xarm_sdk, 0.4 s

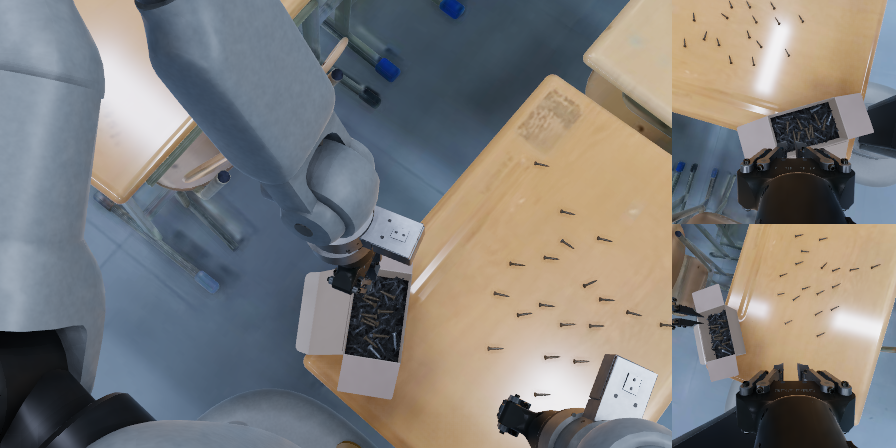R 278 -98 144, 12 21 -97, 29 -94 -17, 20. L 302 129 79, 6 -20 -98, -96 -28 0, 13. Camera 107 20 1029, 23 20 -95, 65 -76 0
right.set_servo_cartesian([278.3, -98.3, 143.8, -170.3, -10.1, 15.3])
right.set_gripper_position(168)
left.set_servo_cartesian([302.4, 129.3, 79.3, -179.8, -12.1, -73.9])
left.set_gripper_position(111)

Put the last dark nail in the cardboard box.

right.set_servo_cartesian([278.1, -98.0, 143.8, -170.3, -10.2, 15.3])
left.set_servo_cartesian([324.9, 227.2, 101.2, -177.8, -6.8, -88.8])
left.set_gripper_position(120)
